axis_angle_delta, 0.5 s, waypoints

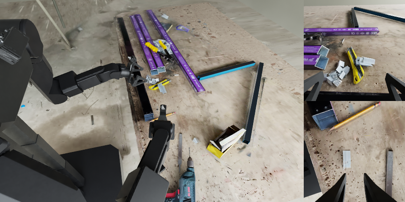R 451 -27 79, 13 40 -91, 95 -30 1, 29. L 436 336 116, 93 3 -37, 3 -100 -1, 99. Camera 328 -397 757, 14 63 -76, 98 -21 0

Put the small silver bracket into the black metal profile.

right position: -2.4 1.3 -1.2; rotation: 0.92 -0.26 0.29 5.4; gripper: 3.0
left position: 0.0 0.0 0.0; rotation: 0.94 0.26 -0.22 0.1
